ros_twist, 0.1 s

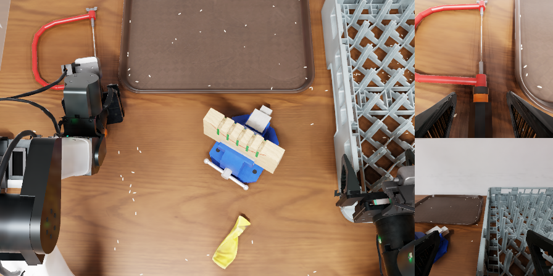R 243 -234 181, 99 9 -11, 9 -100 -4, 97. L 437 257 29, 76 10 -65, 15 -99 2, 56. Camera 27 29 897, 34 1 -94, 0 -100 -1

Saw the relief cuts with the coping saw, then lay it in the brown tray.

right_twist: {linear: {x: 0.000, y: 0.000, z: 0.000}, angular: {x: 0.00, y: 0.00, z: 0.00}}
right_gripper: {position: 0.097}
left_twist: {linear: {x: 0.000, y: 0.000, z: 0.000}, angular: {x: 0.00, y: 0.00, z: 0.00}}
left_gripper: {position: 0.055}
